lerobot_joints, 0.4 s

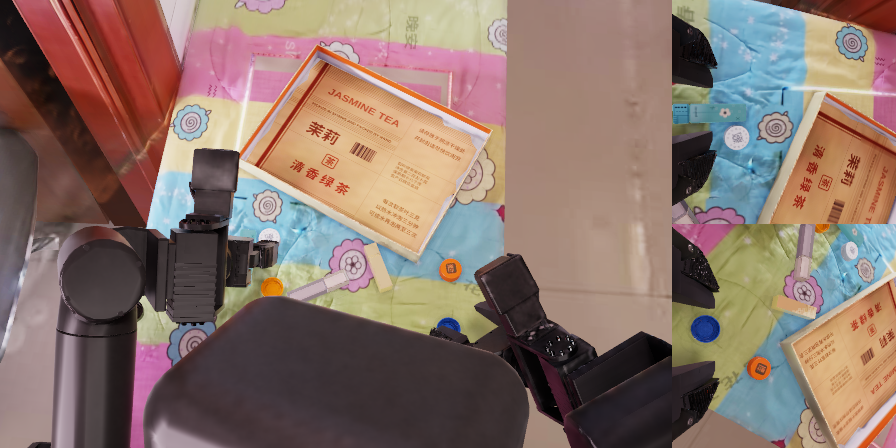R joints 13 -30 15 -143 -19 77 6, 326 -130 74, 47 35 -81, 60 -80 1, 49. L joints -2 4 2 -121 70 89 66, 395 170 74, 46 1 -89, 1 -100 0, 40. Camera 51 3 1002, 39 4 -92, 10 -99 0
{"right_j1.pos": 13.0, "right_j2.pos": -30.0, "right_j3.pos": 14.6, "right_j4.pos": -142.9, "right_j5.pos": -19.4, "right_j6.pos": 77.4, "right_j7.pos": 5.7, "right_grip.pos": 60, "left_j1.pos": -1.7, "left_j2.pos": 4.1, "left_j3.pos": 2.4, "left_j4.pos": -121.4, "left_j5.pos": 70.4, "left_j6.pos": 89.3, "left_j7.pos": 66.0, "left_grip.pos": 49}

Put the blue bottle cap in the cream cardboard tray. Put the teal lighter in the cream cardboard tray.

{"right_j1.pos": 9.0, "right_j2.pos": -30.0, "right_j3.pos": 18.0, "right_j4.pos": -140.5, "right_j5.pos": -19.7, "right_j6.pos": 80.3, "right_j7.pos": 6.2, "right_grip.pos": 59, "left_j1.pos": -3.7, "left_j2.pos": 6.1, "left_j3.pos": -0.2, "left_j4.pos": -116.5, "left_j5.pos": 76.1, "left_j6.pos": 85.7, "left_j7.pos": 71.1, "left_grip.pos": 48}
